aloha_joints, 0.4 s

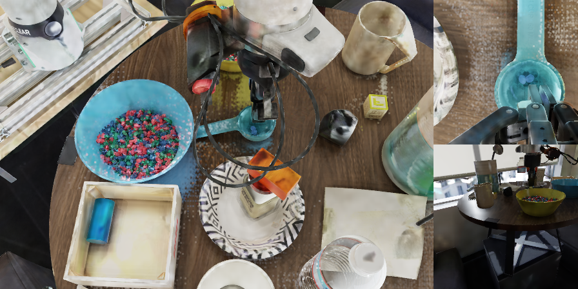R joints 1 5 6 -117 -6 127 -32, 582 58 39, 7 -7 -100, -69 72 -10, 7. Camera 742 -225 567, -29 34 -89, 76 65 0
[0.024, 0.090, 0.104, -2.046, -0.109, 2.209, -0.556, 0.08]

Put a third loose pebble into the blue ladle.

[0.022, 0.092, 0.098, -2.054, -0.141, 2.229, -0.547, 0.00]
